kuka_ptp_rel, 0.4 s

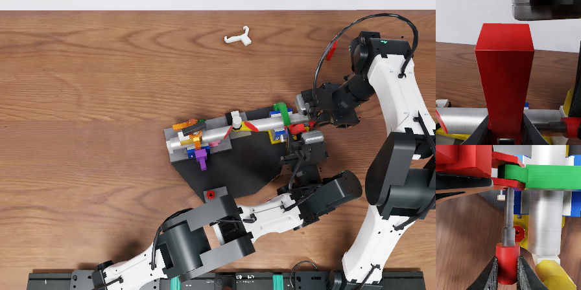R joints -4 122 102 -81 -22 -106, 374 -214 107, -14 38 -92, 98 18 -8, 15. L joints -68 132 85 11 -76 -36, 341 -152 121, 97 18 -13, 19 -98 0, 19. Camera 41 24 908, 32 0 -95, 0 -100 0

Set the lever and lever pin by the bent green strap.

R: PTP_REL {A1 0.48, A2 -0.44, A3 -0.66, A4 0.36, A5 -0.19, A6 0.56}
R: GRIP(0.0)
L: PTP_REL {A1 -0.10, A2 -0.06, A3 -0.13, A4 -0.01, A5 0.25, A6 -0.06}
L: GRIP(0.0)
